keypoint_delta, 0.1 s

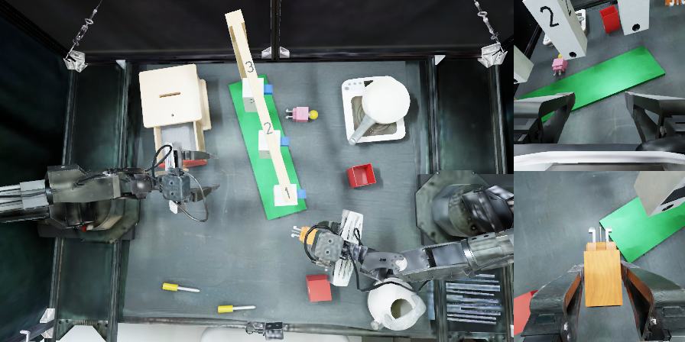R 91 723 -69, -64 75 18, 26 -1 97, 36. L -136 699 80, 83 53 16, 1 28 -96, 57. Camera 851, -5 99 11, 100 5 0

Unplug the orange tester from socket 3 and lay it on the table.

R470509487501497513496497493 L495498476483518496492522488
